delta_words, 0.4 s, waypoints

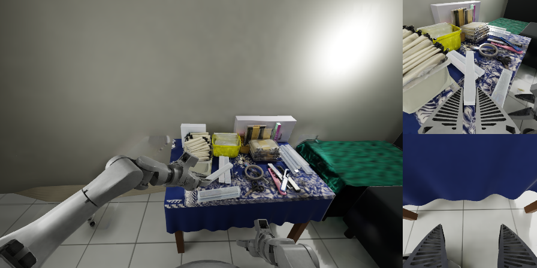R 236 850 380, -3 87 49, 100 3 2, 119. L 24 569 515, 59 64 49, 65 -2 -76, 27. Base. Camera 633, 0 53 85, 100 0 0

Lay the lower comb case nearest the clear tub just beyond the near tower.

R right 0 L left 34 down 2 near 12 cw 22 tipleft 1 close 7 B500500500
